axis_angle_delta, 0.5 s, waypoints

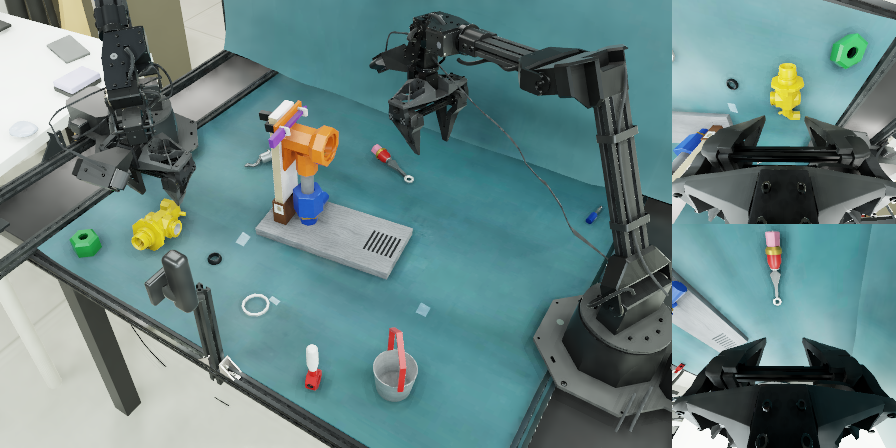R 211 -54 109, -5 -13 -99, 94 -35 -1, 63. L -156 268 90, 8 3 -100, -19 98 1, 68. Camera -682 -439 796, 61 40 -69, 55 -84 0

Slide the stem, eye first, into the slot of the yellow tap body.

right rotation: -0.96 0.14 0.22 0.1; gripper: 6.4
left position: -1.5 -0.3 -1.3; rotation: -0.80 0.29 0.52 1.0; gripper: 6.8
